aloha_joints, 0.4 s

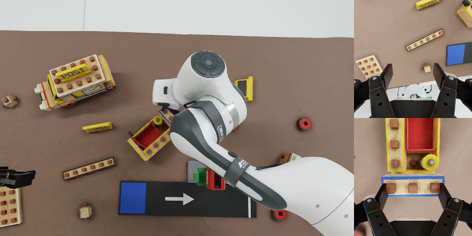R joints 2 38 38 -81 -8 112 -94, 568 10 122, -17 21 -96, 74 67 1, 77. L joints -26 -31 17 -131 5 102 0, 402 387 292, 1 -7 -100, -14 -99 7, 69. Camera 450 10 878, 15 -2 -99, 0 -100 2
[-0.455, -0.546, 0.305, -2.282, 0.083, 1.784, -0.007, 0.79, 0.034, 0.660, 0.671, -1.420, -0.132, 1.958, -1.635, 0.88]

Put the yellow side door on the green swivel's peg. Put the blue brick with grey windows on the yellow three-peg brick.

[-0.434, -0.577, 0.297, -2.302, 0.153, 1.756, 0.008, 0.79, 0.051, 0.680, 0.658, -1.420, -0.150, 1.974, -1.623, 0.43]
